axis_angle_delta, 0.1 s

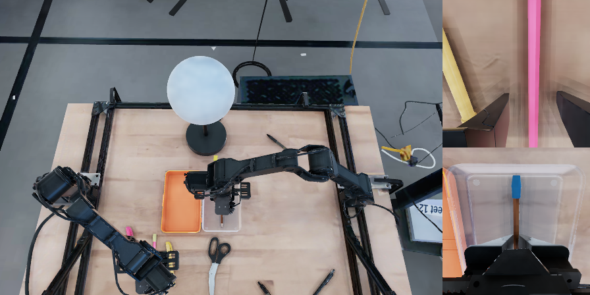R 2 -8 21, 1 0 -100, 1 -100 0, 6. L -214 207 13, 1 0 -100, -6 100 0, 37. Camera -295 6 1051, 42 -1 -91, 1 -100 1

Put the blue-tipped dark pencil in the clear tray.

right position: 0.0 -0.1 -0.4; rotation: 0.73 0.00 -0.69 0.2; gripper: 1.9
left position: 0.0 0.1 -0.2; rotation: 0.81 0.51 0.30 0.2; gripper: 0.0
